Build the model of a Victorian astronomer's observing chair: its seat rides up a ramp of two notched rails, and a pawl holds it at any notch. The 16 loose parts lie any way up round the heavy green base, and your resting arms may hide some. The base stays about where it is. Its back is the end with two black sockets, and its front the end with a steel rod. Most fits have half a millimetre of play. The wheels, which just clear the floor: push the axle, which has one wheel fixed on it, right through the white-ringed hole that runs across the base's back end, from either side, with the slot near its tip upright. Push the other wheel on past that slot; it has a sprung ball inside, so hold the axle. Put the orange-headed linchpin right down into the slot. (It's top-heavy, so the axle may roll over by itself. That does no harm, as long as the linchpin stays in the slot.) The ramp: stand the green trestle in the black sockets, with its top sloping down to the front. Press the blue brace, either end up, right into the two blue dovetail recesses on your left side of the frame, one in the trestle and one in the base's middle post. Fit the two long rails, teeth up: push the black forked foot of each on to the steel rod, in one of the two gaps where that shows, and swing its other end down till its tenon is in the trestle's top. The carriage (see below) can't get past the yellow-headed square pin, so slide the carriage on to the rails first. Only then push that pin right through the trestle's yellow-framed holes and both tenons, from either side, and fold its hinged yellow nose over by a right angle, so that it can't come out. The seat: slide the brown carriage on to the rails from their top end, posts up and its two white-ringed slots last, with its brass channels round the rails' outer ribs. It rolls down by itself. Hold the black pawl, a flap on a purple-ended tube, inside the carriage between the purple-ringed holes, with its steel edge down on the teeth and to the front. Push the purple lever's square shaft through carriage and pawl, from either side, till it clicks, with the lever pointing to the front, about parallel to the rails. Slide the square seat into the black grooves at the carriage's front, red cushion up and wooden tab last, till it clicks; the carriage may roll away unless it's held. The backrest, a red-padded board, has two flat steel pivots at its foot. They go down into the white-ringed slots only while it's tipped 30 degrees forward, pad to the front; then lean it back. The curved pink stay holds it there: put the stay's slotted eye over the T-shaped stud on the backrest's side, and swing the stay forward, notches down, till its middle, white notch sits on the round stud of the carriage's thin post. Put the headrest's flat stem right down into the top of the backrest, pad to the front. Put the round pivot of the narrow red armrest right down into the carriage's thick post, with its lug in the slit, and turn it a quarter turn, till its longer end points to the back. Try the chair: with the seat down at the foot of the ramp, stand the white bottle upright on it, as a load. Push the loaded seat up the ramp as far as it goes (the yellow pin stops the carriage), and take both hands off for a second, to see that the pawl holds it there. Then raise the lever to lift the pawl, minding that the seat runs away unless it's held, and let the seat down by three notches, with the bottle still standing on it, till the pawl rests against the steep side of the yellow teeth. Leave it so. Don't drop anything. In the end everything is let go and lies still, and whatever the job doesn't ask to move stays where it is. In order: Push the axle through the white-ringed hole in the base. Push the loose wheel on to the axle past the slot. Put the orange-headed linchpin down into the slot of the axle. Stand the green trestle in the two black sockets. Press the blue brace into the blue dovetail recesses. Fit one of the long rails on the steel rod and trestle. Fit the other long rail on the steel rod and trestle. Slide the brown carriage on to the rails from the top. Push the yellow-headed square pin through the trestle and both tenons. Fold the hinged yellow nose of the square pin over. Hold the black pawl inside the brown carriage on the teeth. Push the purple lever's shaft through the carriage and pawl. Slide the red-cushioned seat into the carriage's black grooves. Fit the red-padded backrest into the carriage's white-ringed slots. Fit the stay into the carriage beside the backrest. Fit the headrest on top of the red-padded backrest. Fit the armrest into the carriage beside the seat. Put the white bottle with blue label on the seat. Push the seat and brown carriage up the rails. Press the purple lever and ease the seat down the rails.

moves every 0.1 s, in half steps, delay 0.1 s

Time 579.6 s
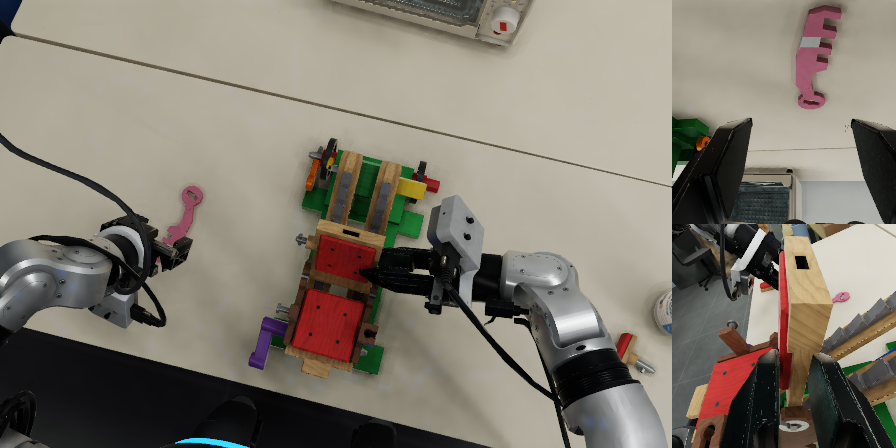C575 R503663282404523515524542588014e555636234 L447689297522585547409501541058e407643248

L504538516499500504479
L500544520499498506489
L496536517500498508500
L495532513499498506500
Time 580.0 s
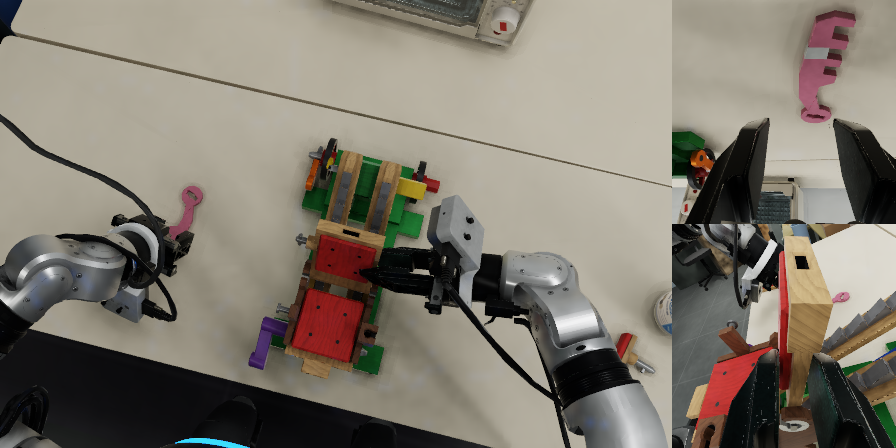C575 R503663282404523515524542588014e555636234 L449695300520586547409500541037e408647251

L498524511
L498520511
L502514508
L502510508
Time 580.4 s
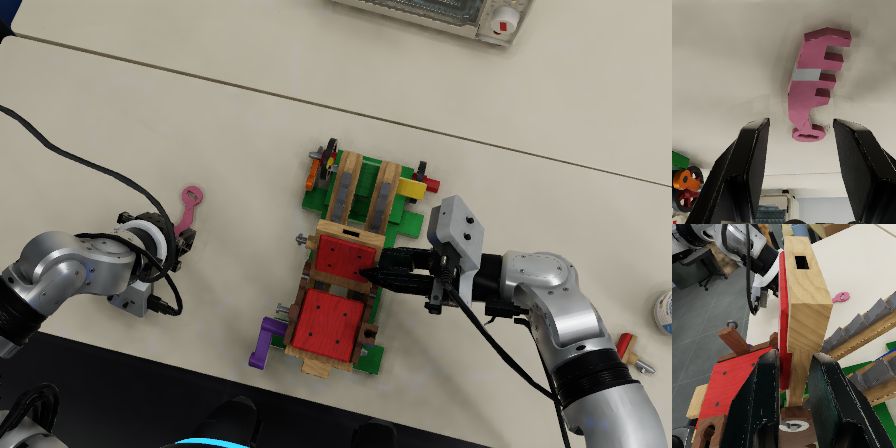C575 R503663282404523515524542588014e555636234 L448700302518587546408498540037e410650252

L504510507
L504512507
L506512507
L503506505
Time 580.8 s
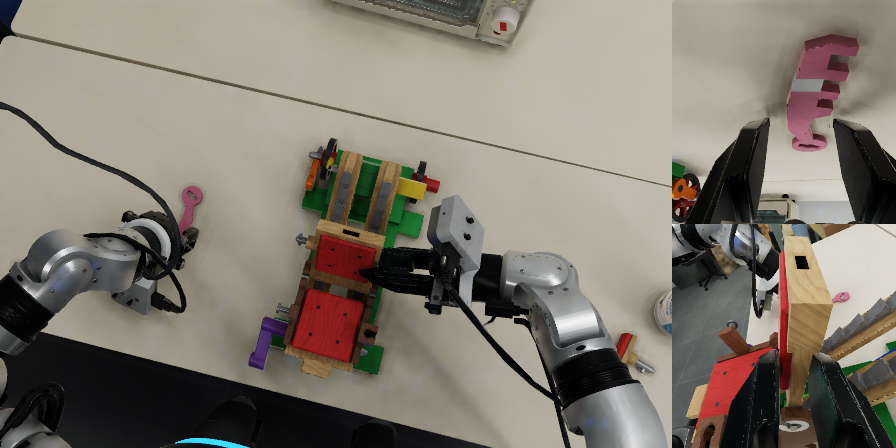C575 R503663282404523515524542588014e555636234 L448702303518587546408498540037e411652253

hold
hold
hold
L500500500500500500463
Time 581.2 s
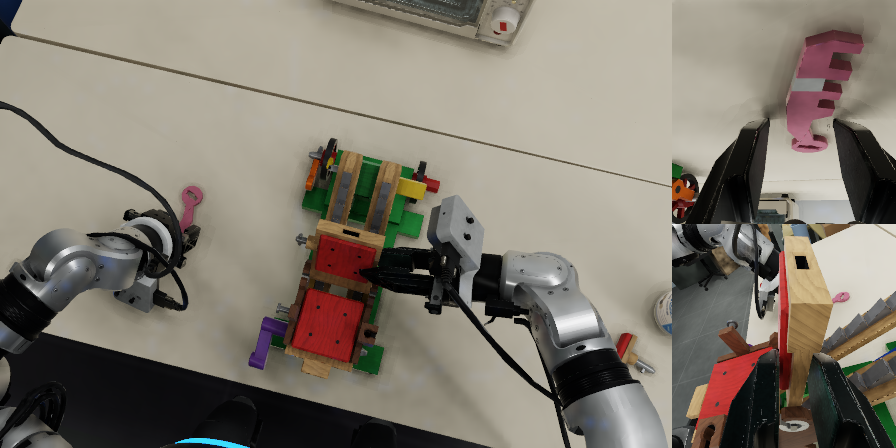C575 R503663282404523515524542588014e555636234 L449702304518586547408498540037e411652253

L500500500500500500463
L500490500500500500478
L500480500500500500488
L502460500500500500488
